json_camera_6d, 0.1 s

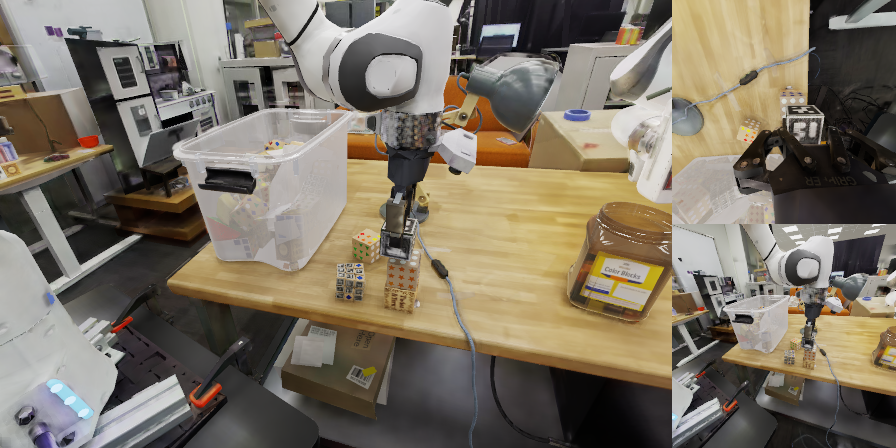R 113 18 600, 1 87 50, -35 47 -81, 56. Camera 486, -5 -87 -49
{"arm": {"position": [0.113, 0.018, 0.600], "rotation": [0.935, 0.169, -0.310, -0.353, 0.472, -0.808], "gripper": 0.056}}

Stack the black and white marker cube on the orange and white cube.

{"arm": {"position": [0.124, 0.024, 0.611], "rotation": [0.943, 0.126, -0.308, -0.329, 0.483, -0.811], "gripper": 0.016}}
